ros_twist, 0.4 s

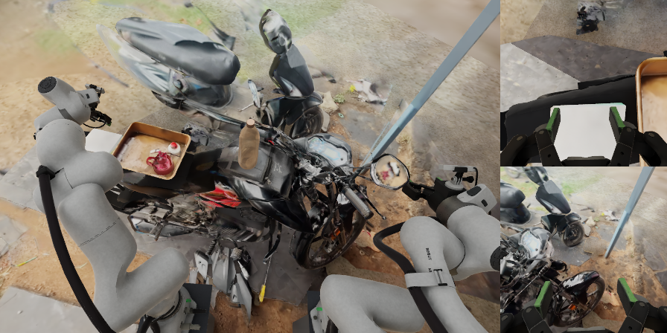R 354 -495 1199, 85 0 -53, 3 -100 4, 91. L 714 730 974, 36 -3 -93, -22 -97 -6, 72. Camera -120 23 1950, 54 2 -84, 6 -100 2

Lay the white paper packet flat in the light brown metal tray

right_twist: {linear: {x: 0.000, y: 0.000, z: 0.000}, angular: {x: 0.00, y: 0.00, z: 0.00}}
right_gripper: {position: 0.091}
left_twist: {linear: {x: 0.053, y: -0.006, z: -0.077}, angular: {x: -0.01, y: -0.02, z: 0.01}}
left_gripper: {position: 0.072}
